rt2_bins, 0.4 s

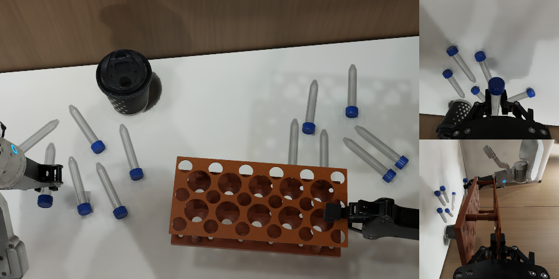R 437 -141 222, 24 97 0, -1 0 100, 4. L 557 240 107, 18 -14 -97, 5 99 -14, 13. Camera 208 35 970, 42 -4 -91, -10 -100 0

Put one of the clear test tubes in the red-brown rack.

0 128 128 128 128 128 128 255 121 89 168 98 154 166 255
